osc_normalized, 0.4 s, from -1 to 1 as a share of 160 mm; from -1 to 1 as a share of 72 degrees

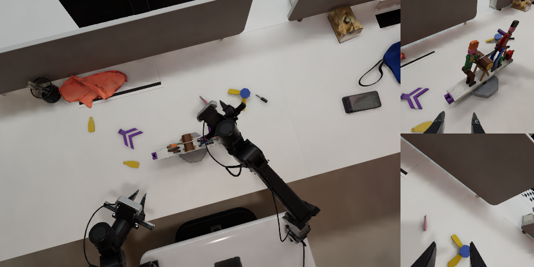R 513 -99 327, 84 4 -53, 35 -79 51, 31. L 295 222 312, 69 -58 -44, -64 -77 1, 24. Camera 277 27 1353, 16 -4 -99, -26 -97 0

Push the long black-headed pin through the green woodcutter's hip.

[0.240, -0.279, -0.274, -0.015, 0.080, 0.039, 0.30, 0.000, 0.000, 0.000, 0.000, 0.000, 0.000, 0.43]
